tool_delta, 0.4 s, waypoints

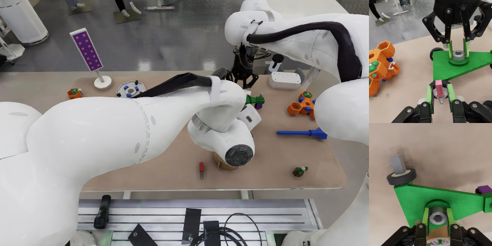R 222 630 581, -2 93 -37, 96 -9 -27, 30. L 157 610 484, 10 52 85, 99 3 -13, 26. Camera 721, -2 83 56, 100 2 0

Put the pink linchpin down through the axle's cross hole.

R500500500500500500470 L506449429506498495500
